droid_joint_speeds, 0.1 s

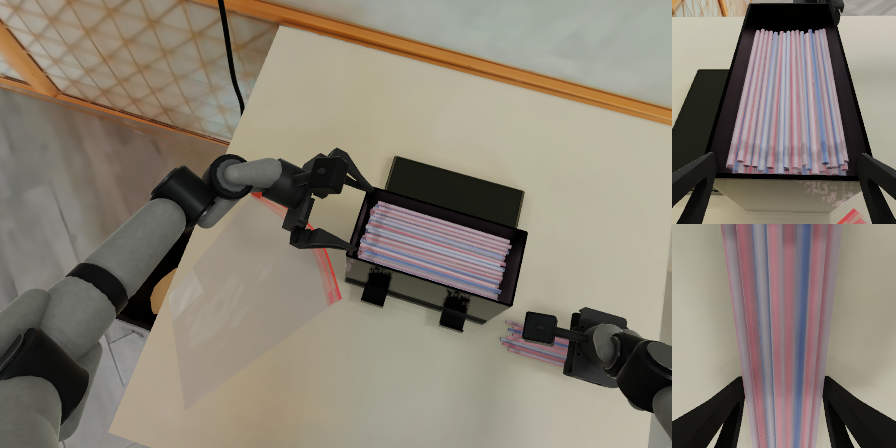R joints -29 40 -58 -72 -23 20 -49, 409 -274 12, 0 0 -100, 100 -2 0, 49. L joints -22 36 -31 -67 17 -20 -71, 481 108 170, 0 -89 -46, -100 1 -2, 89. Camera 215 63 889, 32 9 -94, 27 -96 0

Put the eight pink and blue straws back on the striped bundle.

[0.00, 0.00, 0.00, 0.00, 0.00, 0.00, 0.01, 0.54, 0.01, 0.03, 0.00, -0.02, 0.02, -0.01, 0.00, 0.01]
